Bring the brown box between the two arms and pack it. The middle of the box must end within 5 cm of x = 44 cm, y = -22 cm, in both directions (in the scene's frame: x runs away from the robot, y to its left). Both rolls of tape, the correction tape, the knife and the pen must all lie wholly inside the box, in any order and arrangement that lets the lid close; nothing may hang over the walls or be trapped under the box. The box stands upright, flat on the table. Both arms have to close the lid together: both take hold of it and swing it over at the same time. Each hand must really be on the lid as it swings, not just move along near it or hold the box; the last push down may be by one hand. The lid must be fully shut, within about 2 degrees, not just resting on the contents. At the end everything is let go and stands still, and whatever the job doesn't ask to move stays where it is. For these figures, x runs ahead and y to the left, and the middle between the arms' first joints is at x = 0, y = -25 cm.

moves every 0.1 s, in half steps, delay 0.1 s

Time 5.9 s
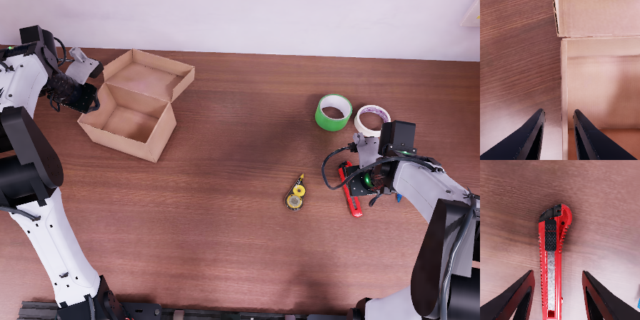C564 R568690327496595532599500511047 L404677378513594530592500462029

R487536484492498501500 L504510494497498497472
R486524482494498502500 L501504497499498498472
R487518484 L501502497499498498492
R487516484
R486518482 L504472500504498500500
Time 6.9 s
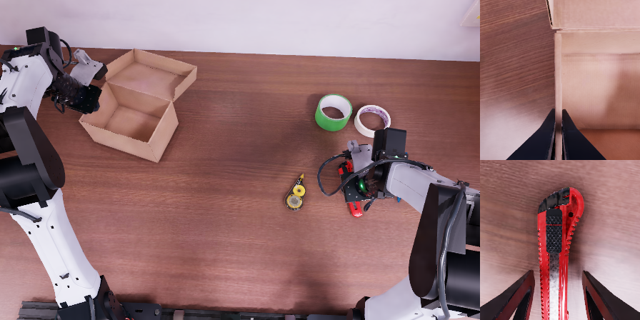C564 R567694325496596529599501512047 L409675376512595529593500464005

R497502499500500500460 L578418479514488498496
R498500501500500500460 L578436479513484499496
R500500500500500500476 L577450477511482500496
R502500499500500500476 L555454485511484500496
R500500500500500500476 L553450486513482499496
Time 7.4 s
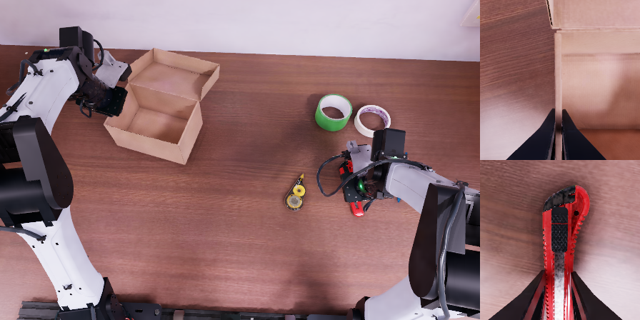C564 R567694325496596529599501512024 L427672370510595529595499468005

L557448486514480498496
R500500500 L568448481513480499496
L556446489514484498496
R503482507504500498490 L556448489514482496496
R505462515506500499490 L558450488514480496496
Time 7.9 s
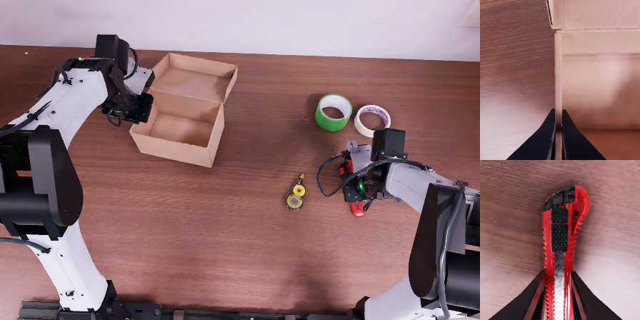C564 R567694325496596529599501512024 L440672365508595530597499476005

R506444524510500498490 L567452484512478497496
R506440528514500496490 L557450491514484498496
R500422535517496495490 L557454491512482497496
R493404538517492495490 L558458488512480497496
R487390540520490496490 L565464485510478498496
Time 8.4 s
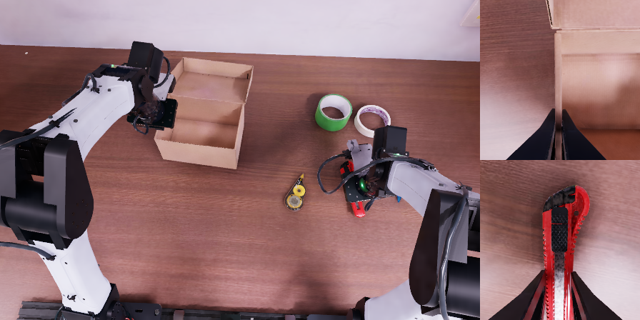C564 R565690324495596526599501513024 L454672361505595530599500484005

R492404543520492496490 L554462488510482498496
R473412544521482493490 L543480492510484498496
R456416545518472492490 L536500493507484501496
R450414546518470492490 L532512493505484502496
R446412552520466491490 L530516498504490500496
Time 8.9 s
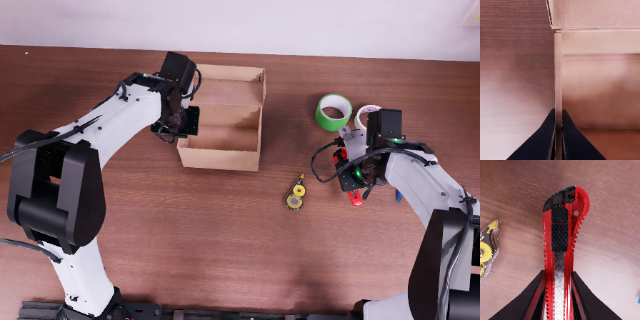C564 R558679328494595529597499525024 L466675356502595530600500491005

R440414552520462491490 L518522501504492500496
R450426546518468492490 L503516503503494501496
R447430545517466493490 L500506504503496503496
R443434544514464492490 L498504501
R448442542514468492490 L496504502
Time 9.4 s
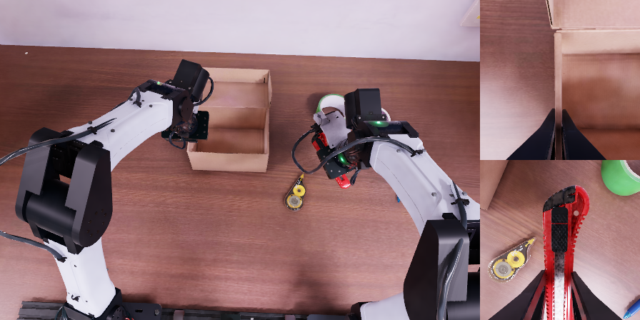C564 R547669335491594533589493545024 L469678356502595531600500493005

R445446544514466492490 L496504502
R441448541512464493490 L496504502
R448450540513468494490 L496504502
R443450540515464494490 L496504502501496502514
R437452540514460492490 L496504502501496502514
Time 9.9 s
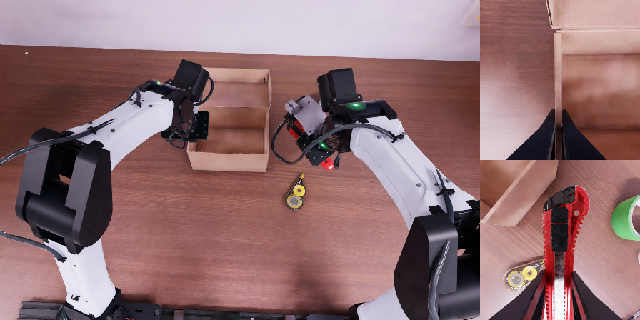C564 R535663340487593535577487562024 L469678356502595532600500494007

R444456537512466493490 L496504502501498502511
R441460539512464493490 L501474508504500500500
R437462540514462492490 L506448513508500499500
R446466536513468494490 L506446515508502499500
R447470534513466494490 L508416514511502495500
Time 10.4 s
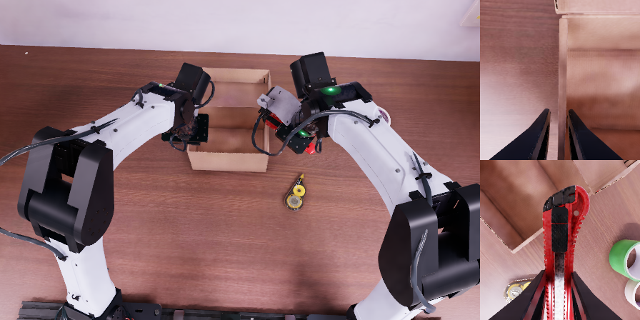C564 R524660346483592536562481576024 L468679355500595530600501495018

R446470536513466494490 L505392507511502495500
R443472535513466494490 L504384505513502494500
R440476533513464494490 L484376513518500492500
R440480533511464495490 L461380517518500492500
R441480534511464495490 L447388514515502494500
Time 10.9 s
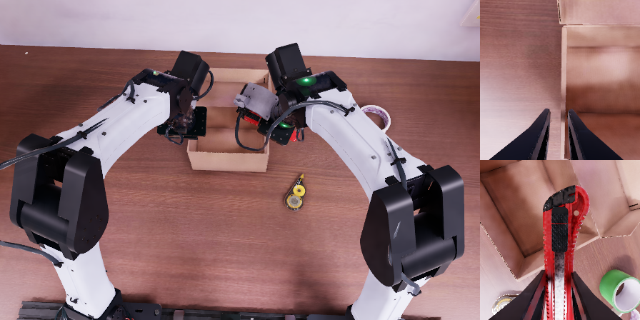C564 R512659352480591536543475587024 L466668353499596528600502496018

R434484535511462495490 L431400517513502494500
R432484534513460494490 L429410513513506494500
R436484532512462497490 L437420510511508495500
R443488529510466498490 L456432508510508493500
R450490526510470498490 L475440507510510493500
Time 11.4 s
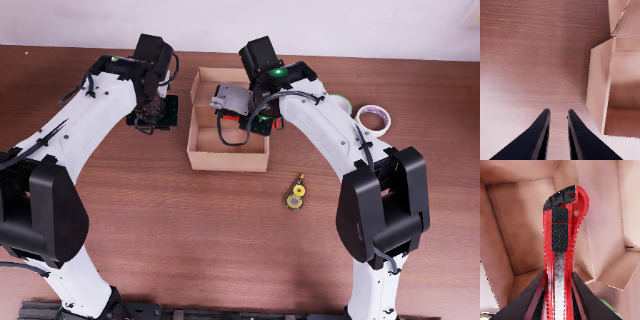C564 R501661358477591535522470593024 L451660354497596528600504499018

R453490522509472500490 L485444506510508493500
R458488518507474501490 L487444506510508493500
R462486519508478503490 L490442507512506493500
R472482512506484504490 L492442508513506494500
R477484508504488505490 L497442508513504494500
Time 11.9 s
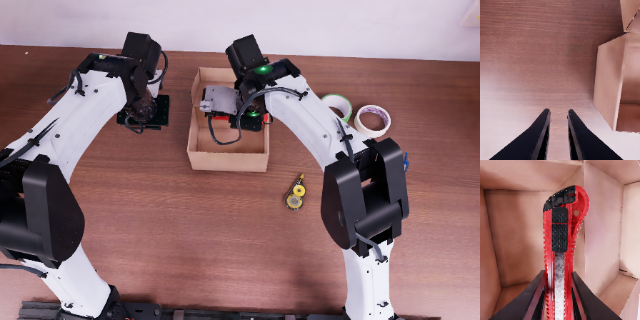C564 R496664360475591534510467594024 L449660353498596526600503497018

R479486507504490505490 L498444510513504494500
R481492506504490505490 L498444510515504494500
R481496506502490506490 L498444510515504494500
R482498503502490504490 L500452509511504495500
R484498503502492504490 L501472506507502497500
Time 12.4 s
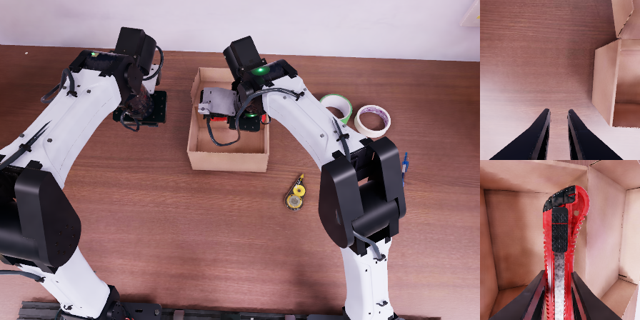C564 R495665361475591534508467594024 L449655354499595530600502496018

R484494503502492506490 L501494502
R486490502502494506490 L499506498
R487490501500494504490 L499506498
R487492499500494504490 L499506498
R487492501500494504490 L499506498
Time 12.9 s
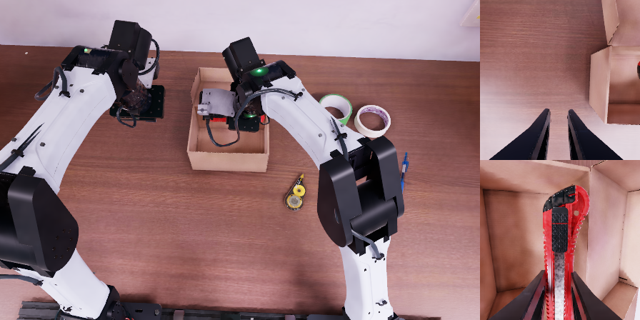C564 R495666361474591534507467594024 L449653354501595533600501495018

R489490500502494504490 L499506498
R490488502 L499506498
R494488502 L499506498
R497490503 L499506498
R499494503 L499506498
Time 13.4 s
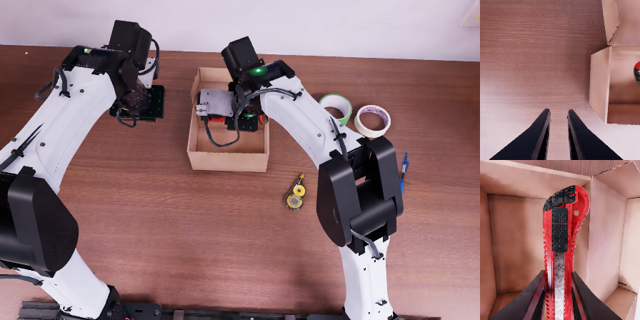C564 R493665361472590533505466594024 L449653354501595533600501495018

R501496502 L499506498
L499504498
hold
hold
hold
R506522493497502499490 L501512502495500498540
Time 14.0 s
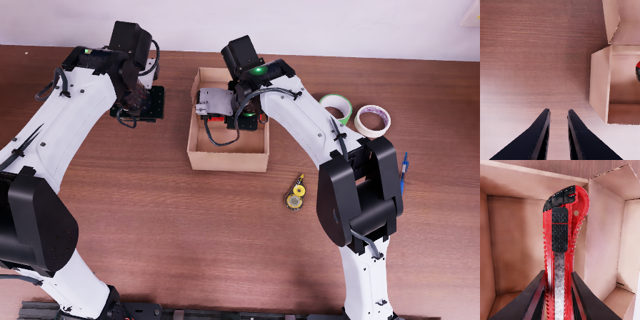C564 R493665361472590534505466594024 L449653354501595532600501495018

R508542488492502497490 L502522504492500497540
R510570489492502497490 L502532510489498490540
R510592493492502497490 L505540515485496485523
R510610493492502497490 L508536518485494480511
R515618494489504496490 L512522523490494476500
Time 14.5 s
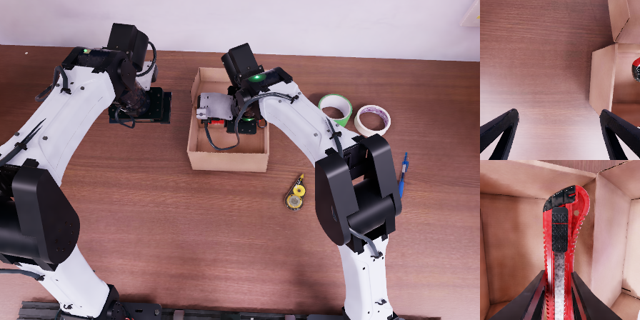C564 R492673362471589535505465594024 L448658355505596526600496497079

R516602491489504496490 L515504524494494476500
R513588499495504498490 L515500529494492472500
R510578509 L515506530491492469500
R512564508498504501490 L517512530489490465500
R514556503 L520512531489490464500
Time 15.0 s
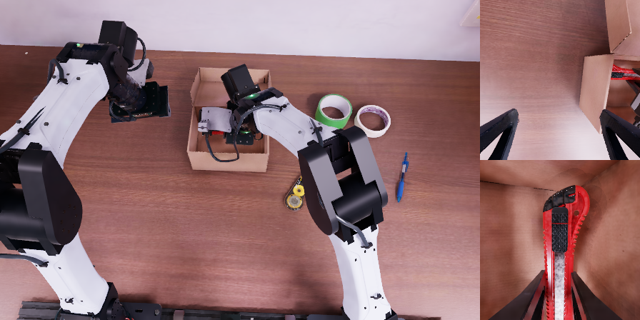C564 R491686364471589535505465593024 L448659359517595524598482502079

R516538497 L522510530489490464500
R517528493495504498490 L522508532490490463500
R515524494 L522510532488490462500
R517522493 L521510532488490462500
R517522495 L521512534488490462500
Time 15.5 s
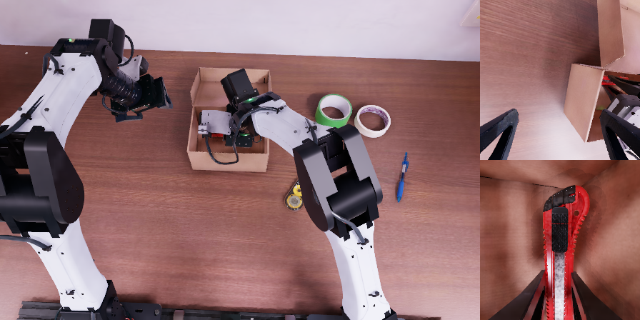C564 R491689365471589535505465593024 L450662364537591520591460512079

R517522495 L522512532488492462500
R514522492496504500514 L523512534488492462500
R513518494497504499509 L523514534487492460500
R508480503503504501507 L522514530489492464500
R500444511506502504500 L522512525490492467500
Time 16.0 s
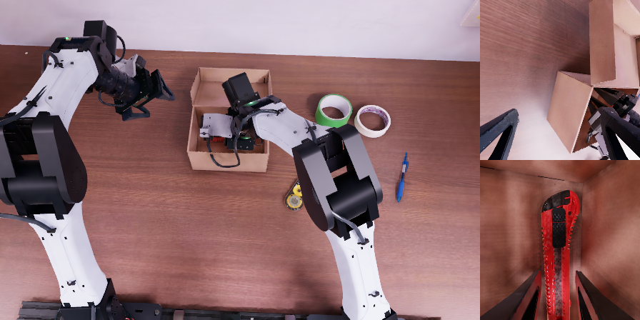C564 R492691364472590534505466594034 L452665369552583518581445519079

R496414515511502506500 L520510526492494471500
R492406521517500508500 L517504525494496476500
R489374524519500509500 L516506526495496478500
R489350520519500509500 L514510527494496476500
R488360523522500510500 L512508523494496481500
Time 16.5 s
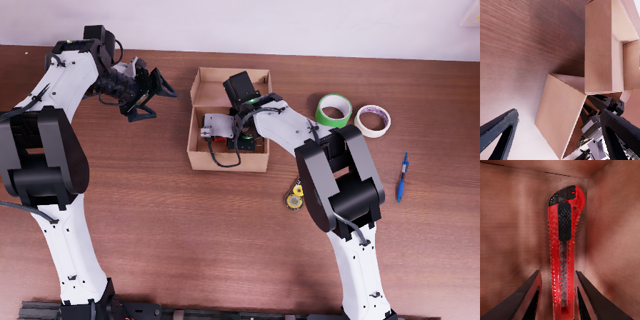C564 R493687362473591531505469595033 L454667372563576516571435526079

R487354521523500512500 L510510524494496481500
R490378513517500508500 L510508522497498484500
R492370506515504509500 L511510526496496480500
R494356501516508511500 L512514528495496478500
R495340498518510512500 L513516529492496475500
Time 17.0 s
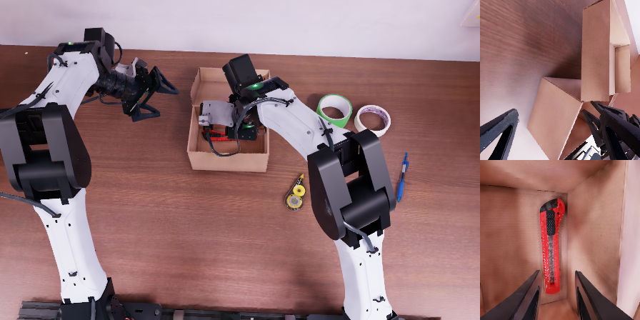C564 R494675361473591532507468595033 L455669375569570516565430529079

R493358505520508511500 L511512521494496481500
R493380509519508509500 L510508518495498485500
R507404491508520509500 L512512523493496479500
R517414473502534510500 L514522531490496472500
R523416464498546512500 L515532535487494464500
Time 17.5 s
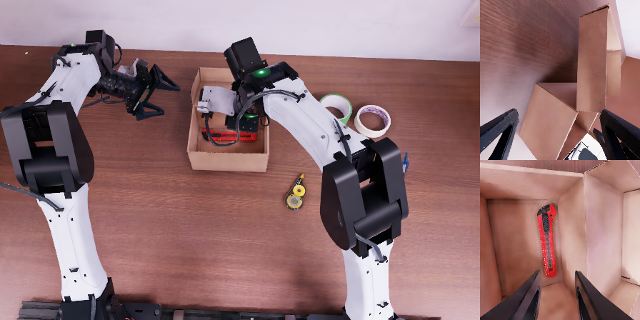C564 R495663359472590535517469594033 L456671378576564515557425533079

R528426455497552512500 L516534537486494462500
R531448450493554509500 L518528536487494460500
R532464447489556509500 L520522537487494460500
R529466451491556510500 L520520535487494460500
R528462453496556511500 L519522533487494460500
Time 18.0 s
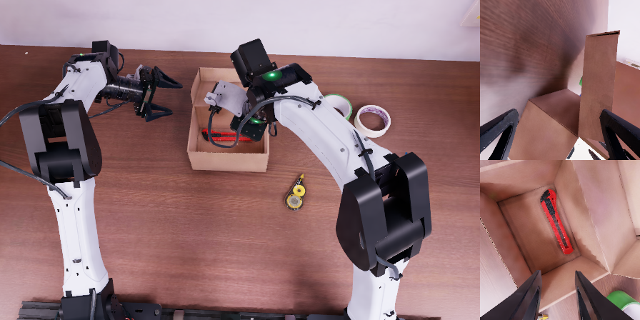C564 R502660351480592533548480585033 L458679385586549515539418541079

R528458453498556510534 L516498532490496463500
R528458453498556510534 L514472531496496465500
R528462453500556511517 L511462526501498473500
R529468452500556511500 L508464518499498478500
R529474452500558509500 L507476510497500484500
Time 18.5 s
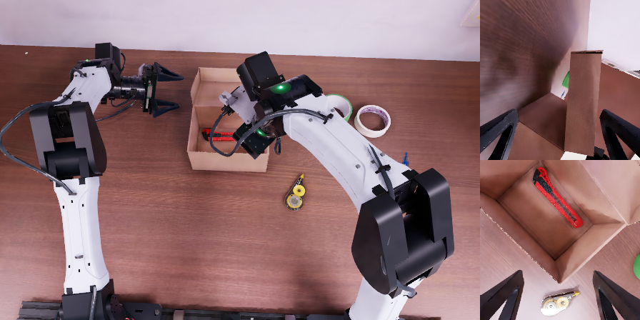C564 R508659341487594532576489565067 L460677390592535518525413543079

R530476454501558508500 L503482507497500488500
R532482453503558507500 L502488506499502492500
R534486453503558507500 L502490506501502493500
R533488455506558508500 L502492506501502493500
R532490458508558508500 L502498504499502494500
